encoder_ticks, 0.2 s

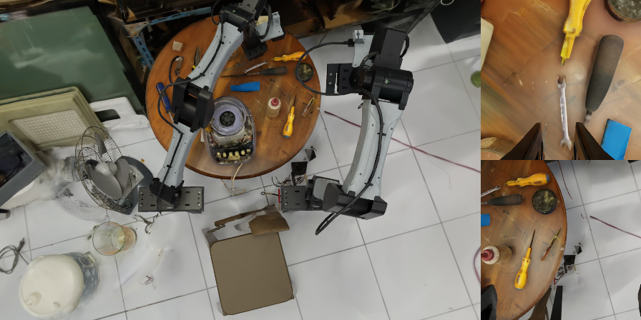R joints -12 77 98 -83 -6 -11, 279 -270 303, 47 2 -88, 2 -100 -1, 98. L joints -28 142 140 -71 13 39, 465 -58 101, 15 -33 -93, -93 -36 -2, 24. Camera -89 2 1104, 19 0 -98, -1 -100 0
1914,2924,3160,1102,1975,1920,98,1730,3666,3643,1240,2196,2492,24

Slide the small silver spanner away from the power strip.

1914,2924,3160,1102,1975,1920,98,1735,3678,3638,1252,2171,2463,24
